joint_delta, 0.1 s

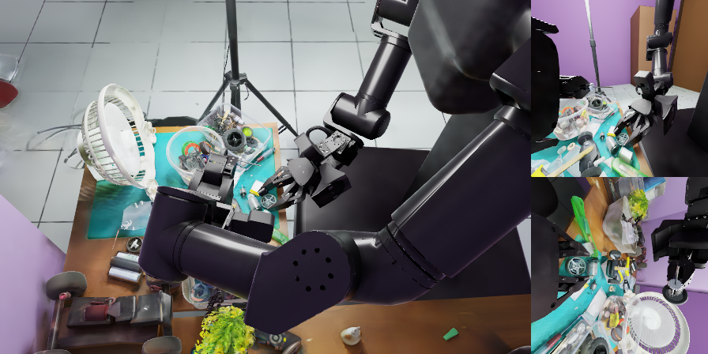R joints 14 -16 53 -68 -13 -22 -25, 281 -7 21, 84 36 -40, 39 -92 0, 38. L joints -46 24 -70 -56 -94 -66 44, 360 -13 182, -31 -90 -31, 13 28 -95, 1. Camera 318 470 889, -3 -53 -85, -100 6 0

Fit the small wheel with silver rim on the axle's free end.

R516473498426474550499462 L500500500500500500500499
